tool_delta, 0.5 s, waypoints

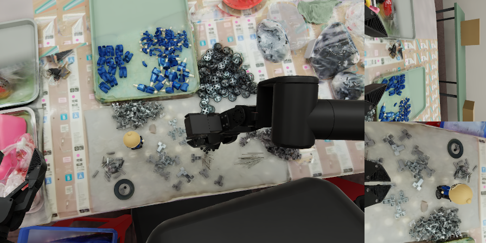R 27 771 130, -49 87 -8, -15 0 99, 7. L -345 584 69, -2 37 93, 100 0 2, 78. Camera 853, 0 97 22, 100 0 0

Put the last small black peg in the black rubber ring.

R631400608511501480493 L500500500500500500499
